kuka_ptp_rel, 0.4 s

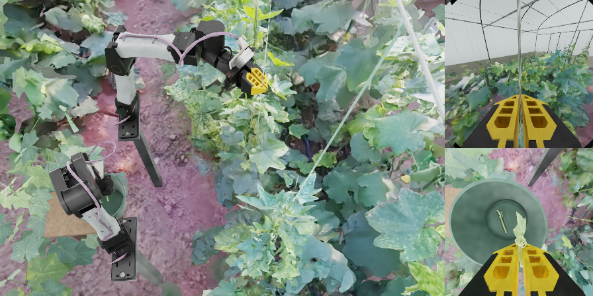R joints 115 97 33 -16 5 14, -93 -26 687, 1 18 -98, 98 18 4, 4. L joints -21 101 114 -14 23 0, 462 9 1225, 71 -70 -2, -70 -71 1, 3. Camera 324 -575 2046, 2 45 -89, 100 -8 -2

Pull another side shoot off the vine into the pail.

R: PTP_REL {A1 3.04, A2 14.98, A3 -0.55, A4 15.30, A5 0.79, A6 3.01}
R: GRIP(0.0)
L: GRIP(0.0)
